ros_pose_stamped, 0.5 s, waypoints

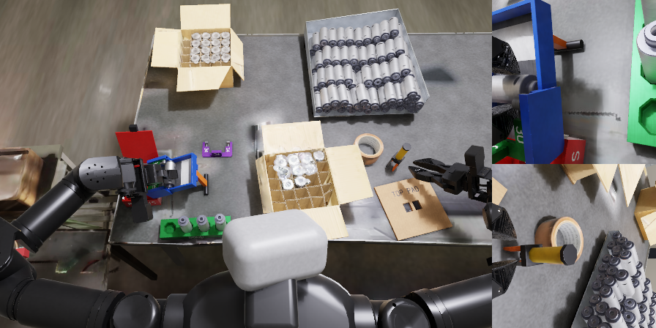R 502 -507 95, 60 56 -57, 67 -74 -2, 23. L 458 297 100, 39 -25 -89, -6 95 -29, 32. Camera -38 29 1153, 46 2 -89, 1 -100 -1
right_pose: {position: {x: 0.5022, y: -0.5072, z: 0.0953}, orientation: {x: -0.828, y: -0.316, z: -0.430, w: 0.175}}
right_gripper: {position: 0.0231}
left_pose: {position: {x: 0.4583, y: 0.2971, z: 0.0999}, orientation: {x: -0.058, y: 0.969, z: -0.139, w: 0.194}}
left_gripper: {position: 0.0324}

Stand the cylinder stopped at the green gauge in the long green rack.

right_pose: {position: {x: 0.4295, y: -0.5121, z: 0.0673}, orientation: {x: -0.940, y: -0.198, z: -0.271, w: 0.059}}
right_gripper: {position: 0.0206}
left_pose: {position: {x: 0.4608, y: 0.2922, z: 0.1413}, orientation: {x: -0.056, y: 0.969, z: -0.143, w: 0.193}}
left_gripper: {position: 0.0000}
